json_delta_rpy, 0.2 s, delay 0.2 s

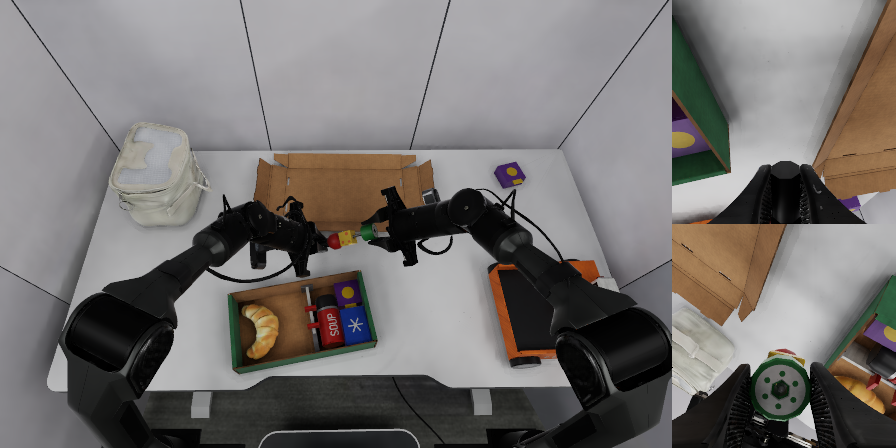R 377 -57 166, 25 63 -74, -80 -29 -52, 32. L 375 47 112, 22 -52 -82, 98 11 19, 15. Camera 10 19 856, 49 -1 -87, -1 -100 0

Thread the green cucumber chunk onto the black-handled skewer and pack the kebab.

{"right": {"position": {"x": 0.3, "y": 1.5, "z": -1.3}, "grip": 0.27}, "left": {"position": {"x": 1.2, "y": 1.7, "z": 0.3}, "rotation": {"roll": -0.4, "pitch": -0.4, "yaw": 0.0}, "grip": 0.00}}
